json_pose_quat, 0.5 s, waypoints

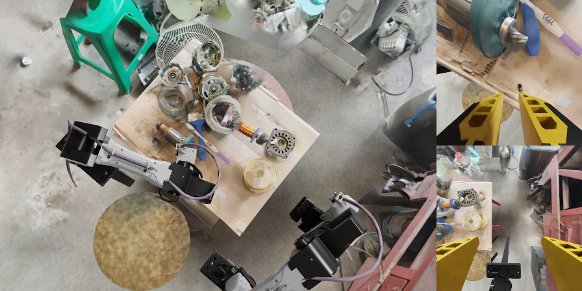R 276 -355 295, 45 1 -89, 1 -100 -1, 94. L 155 11 56, 20 14 -97, 53 -85 -2, 22. Camera 90 -172 1304, 16 13 -98, 63 -77 0
{"right": {"position": [0.276, -0.355, 0.295], "rotation": [0.004, -0.972, -0.002, -0.233], "gripper": 0.094}, "left": {"position": [0.155, 0.011, 0.056], "rotation": [0.042, -0.954, -0.273, -0.117], "gripper": 0.022}}

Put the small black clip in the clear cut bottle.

{"left": {"position": [0.160, -0.008, 0.008], "rotation": [0.046, -0.954, -0.272, -0.116]}}
